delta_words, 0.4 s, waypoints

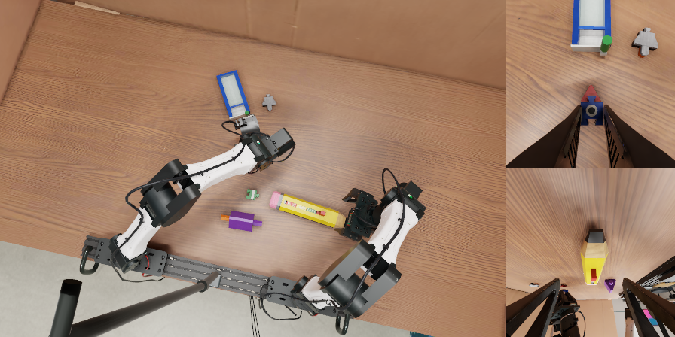R 244 1085 135, -45 88 14, -30 0 -95, 85. L -12 1130 356, -14 86 49, 95 -2 32, 28. Camera 1172, 0 97 24, 100 0 0

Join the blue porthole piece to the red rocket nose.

R right 0 tipaway 0 close 1 L right 2 down 6 near 1 tipaway 0 close 6
